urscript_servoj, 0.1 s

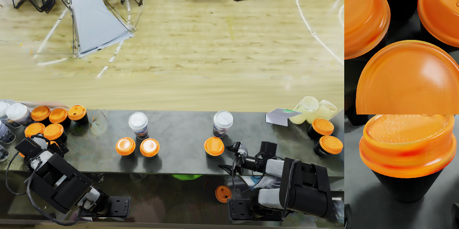R joints -15 78 12 -1 -65 -61, 212 -209 40, 39 83 -39, 89 -45 -6, 97. L joints 57 78 36 -8 9 11, 206 581 71, 48 45 -76, 69 -73 0, 97. Camera -134 10 890, 56 3 -83, 2 -100 -2
servoj([-0.2609, 1.3700, 0.2179, -0.0201, -1.1323, -1.0715]) # right
rq_move(2) # right
servoj([0.9994, 1.3567, 0.6240, -0.1443, 0.1607, 0.1855]) # left
rq_move(3) # left

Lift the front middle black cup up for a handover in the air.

servoj([-0.2618, 1.3487, 0.2471, -0.0405, -1.1490, -1.0869]) # right
rq_move(0) # right
servoj([0.9878, 1.3563, 0.6519, -0.1407, 0.1645, 0.1891]) # left
rq_move(0) # left
